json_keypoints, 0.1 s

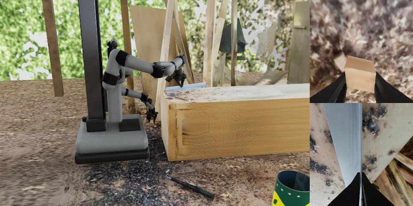R 480 95 443, 24 8 -97, -30 95 0, 2. L 294 366 35, 1 -1 -100, -92 39 -1, 36. Camera 10 -1809 1018, 13 93 -34, 99 -14 0
{"right": {"points": [451.0, 85.4, 558.9, 483.5, 84.0, 442.8, 476.9, 105.3, 442.9]}, "left": {"points": [293.2, 367.0, 155.4, 268.1, 376.9, 35.1, 320.1, 354.9, 35.7]}}

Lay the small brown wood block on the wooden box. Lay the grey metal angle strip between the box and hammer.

{"right": {"points": [446.6, 82.3, 593.4, 479.1, 81.8, 477.4, 473.2, 100.9, 477.4]}, "left": {"points": [292.6, 368.5, 186.8, 282.8, 372.3, 66.8, 301.3, 364.6, 66.8]}}
